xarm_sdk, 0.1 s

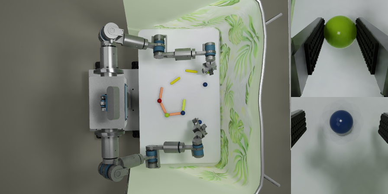R 602 -170 69, 28 21 -94, 59 -80 0, 74. L 668 200 71, 23 -13 -97, -95 -27 -19, 33. Camera 163 26 1991, 2 0 -100, 100 -2 2
right.set_servo_cartesian([602.2, -169.7, 69.4, -180.0, -20.2, 36.4])
right.set_gripper_position(671)
left.set_servo_cartesian([668.4, 200.4, 70.8, -169.0, -10.4, -76.2])
left.set_gripper_position(298)

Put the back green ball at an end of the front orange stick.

right.set_servo_cartesian([604.1, -170.7, 72.0, -180.0, -20.4, 36.5])
right.set_gripper_position(682)
left.set_servo_cartesian([653.2, 195.9, 71.7, -168.1, -6.5, -88.4])
left.set_gripper_position(206)
